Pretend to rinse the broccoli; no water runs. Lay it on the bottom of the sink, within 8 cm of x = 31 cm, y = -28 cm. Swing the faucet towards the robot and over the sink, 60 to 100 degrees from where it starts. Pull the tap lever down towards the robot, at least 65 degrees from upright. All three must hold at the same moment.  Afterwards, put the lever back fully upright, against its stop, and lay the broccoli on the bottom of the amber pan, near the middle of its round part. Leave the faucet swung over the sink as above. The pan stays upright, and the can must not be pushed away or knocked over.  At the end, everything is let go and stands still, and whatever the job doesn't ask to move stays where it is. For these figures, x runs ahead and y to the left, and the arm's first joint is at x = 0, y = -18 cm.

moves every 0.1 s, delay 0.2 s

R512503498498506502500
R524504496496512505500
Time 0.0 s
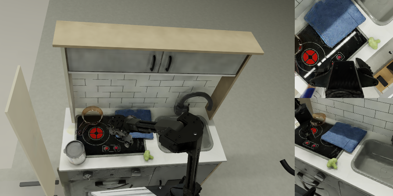C550 R509701366513597522418499557056

R533507494494516507500
R537505498494519508500
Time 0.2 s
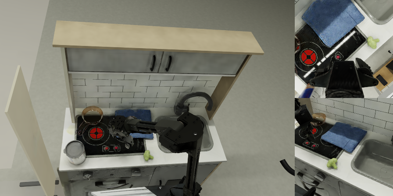C550 R512703363513598517421500561056

R526502500497513504500
R526502500497513504500
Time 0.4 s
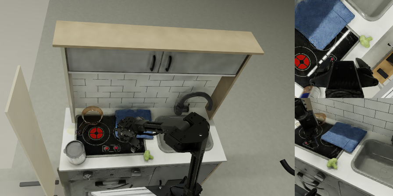C550 R519704362509599511428499569056

R530505498496516507500
R525504499497514505500
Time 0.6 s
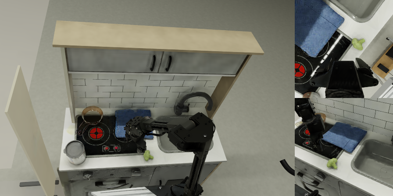C550 R522705362508599508432499574056

R523509500497514504500
R522514499497514506500
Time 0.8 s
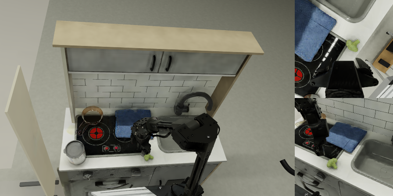C550 R529706361506600504440500580056

R519511499497511504500
R513514500498507501500
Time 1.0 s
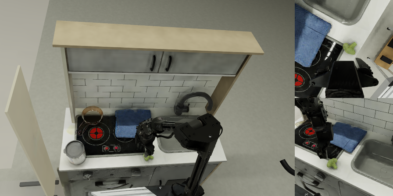C550 R531708361501600503446497584056

R506518500499503500500
R505519497
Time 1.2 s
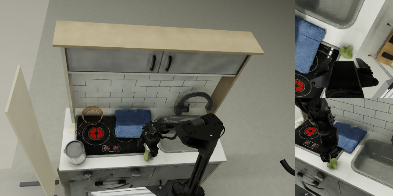C550 R533710362500600503449497586056

R505516497
R504512499
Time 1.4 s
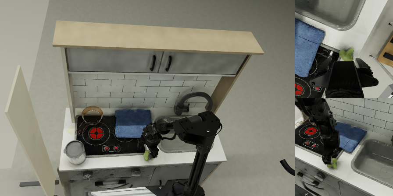C550 R534713361500600503449498586056

R503508499
R503507499
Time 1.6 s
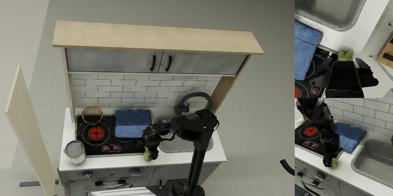C550 R534716361500600502449498586056

R502508499
R502509499
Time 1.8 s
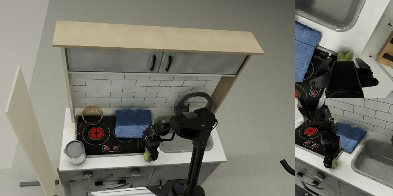C550 R534717361500600502449498586056

R502509500
R502508499
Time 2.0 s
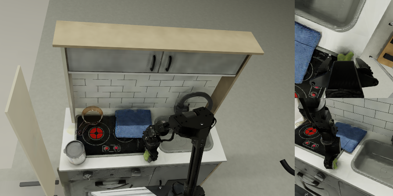C550 R534718361500600502449498586056

R502505500
R502503500
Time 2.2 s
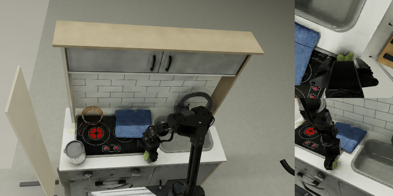C550 R535719361500600502449499586056

R501502500
R502501500
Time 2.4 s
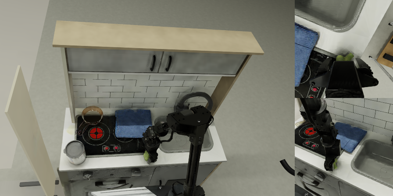C550 R535720361500600502449499586056

R502501500
R502502500
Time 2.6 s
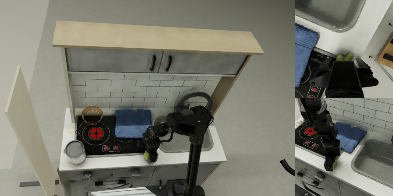C550 R535720361500600502449499586056

hold
hold
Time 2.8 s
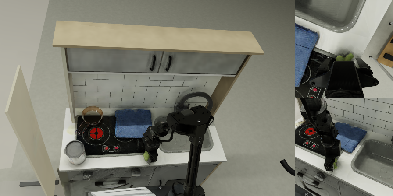C550 R535720361500600502450499586056

hold
hold
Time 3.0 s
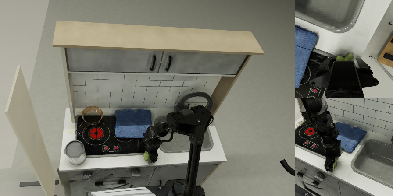C550 R535720361500600501450499587056

R500500500500501500460
R500500500500500500460
